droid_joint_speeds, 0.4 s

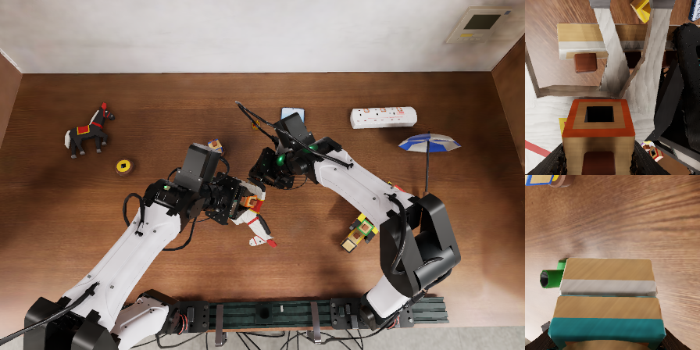R joints 29 103 73 -34 -27 53, 333 25 109, 12 58 -80, -26 -76 -59, 31. L joints -24 75 53 -38 29 -92, 251 51 154, 19 -61 -77, 82 -32 46, 31. Camera 14 29 860, 39 -2 -92, -2 -100 1

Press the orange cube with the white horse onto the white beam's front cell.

[0.09, -0.04, -0.05, 0.32, -0.04, -0.27, 1.00, 0.01, 0.00, 0.01, 0.00, -0.01, 0.01, 1.00]
